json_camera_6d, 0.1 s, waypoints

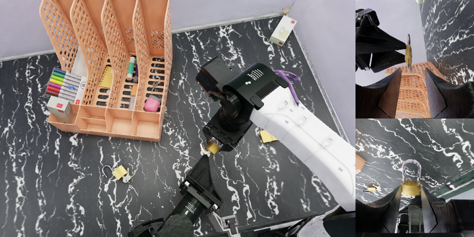R 100 60 616, 3 34 94, 76 60 -24, 30. L 69 115 613, 63 -67 40, -10 44 89, 37. Camera 753, -1 -34 -94
{"right": {"position": [0.100, 0.060, 0.616], "rotation": [0.649, -0.721, 0.245, 0.761, 0.603, -0.240], "gripper": 0.030}, "left": {"position": [0.069, 0.115, 0.613], "rotation": [0.773, 0.599, -0.211, -0.100, 0.444, 0.891], "gripper": 0.037}}

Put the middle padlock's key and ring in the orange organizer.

{"right": {"position": [0.100, 0.061, 0.615], "rotation": [0.649, -0.723, 0.236, 0.760, 0.604, -0.239], "gripper": 0.000}, "left": {"position": [0.079, 0.101, 0.612], "rotation": [0.772, 0.598, -0.216, -0.088, 0.437, 0.895], "gripper": 0.038}}
